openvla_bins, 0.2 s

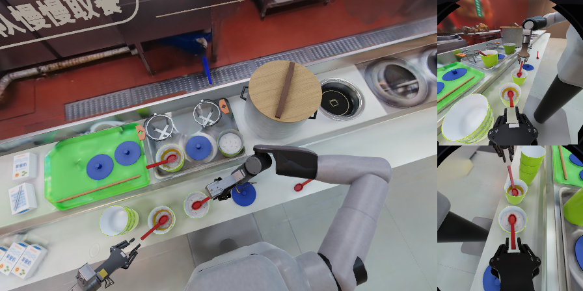R -17 197 830, -57 54 62, -47 -83 29, 23. L -306 359 746, 58 -44 69, 75 63 -22, 24. Camera 845, 0 -34 -94

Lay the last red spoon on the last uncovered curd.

130 126 126 128 129 128 86 128 128 128 128 128 128 86
